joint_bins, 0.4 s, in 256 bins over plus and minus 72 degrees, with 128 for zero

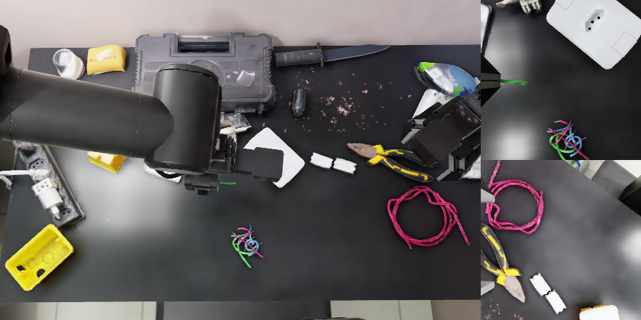R joints -28 -67 35 -109 11 -4 93, 352 -315 190, -18 12 -98, 81 58 -8, 79. L joints 86 157 64 -113 68 66 -10, 332 63 110, -1 -1 -100, -99 12 1, 2. Camera 150 6 862, 28 0 -96, -1 -100 0

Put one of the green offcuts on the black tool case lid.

125 133 143 118 141 102 120 37 118 125 114 149 104 106 96 0
